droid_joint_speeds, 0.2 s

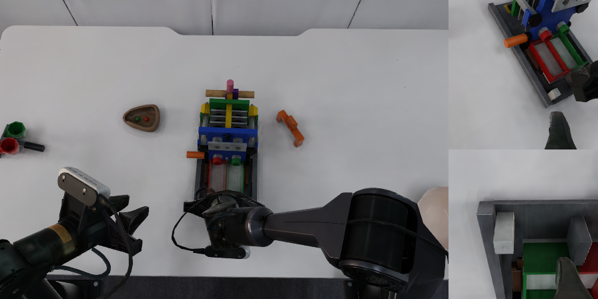R joints 71 115 -59 -45 40 -71, 200 -3 59, 41 -2 -91, 6 100 1, 28. L joints -43 35 -20 -3 30 -16, 151 160 231, 53 -53 -67, -50 -83 25, 40. Camera -1 1 858, 38 0 -92, -1 -100 0

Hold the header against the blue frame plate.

[0.07, -0.32, -0.06, 0.37, 0.34, -0.14, 0.72, 0.12, 0.43, -0.20, 0.44, 0.10, 0.27, 0.59]
